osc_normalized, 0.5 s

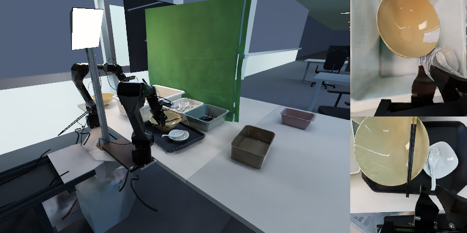R 197 -212 120, 32 -2 -95, -9 -100 -1, 30. L 313 263 186, 42 -22 -88, 3 -97 25, 20. Camera -410 -908 572, 66 63 -40, 70 -72 1

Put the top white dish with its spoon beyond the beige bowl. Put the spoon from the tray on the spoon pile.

[-0.026, -0.100, -0.034, -0.010, 0.009, -0.081, 0.39, 0.057, -0.130, -0.009, -0.075, 0.058, 0.051, 0.59]
